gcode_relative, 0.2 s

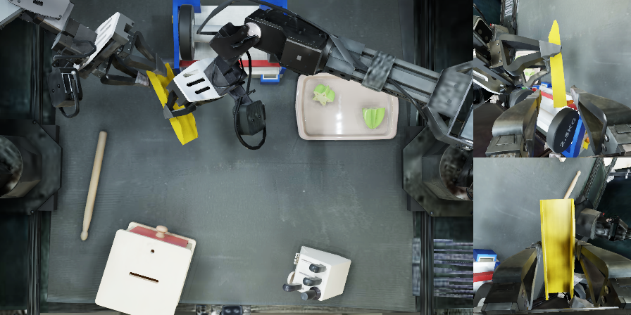R 102 95 186, -43 57 -70, -40 57 72, 40. L 153 132 212, -37 -72 -59, -21 68 -70, 39. Camera -1 1 854, 3 -1 -100, 1 -100 1

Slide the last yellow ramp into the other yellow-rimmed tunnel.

T1 G91 G1 X0.0 Y0.0 Z0.0 A0.0 B0.0 C0.0 S27.6
T2 G91 G1 X-0.5 Y0.3 Z-0.4 A0.0 B0.0 C0.0 S40.2
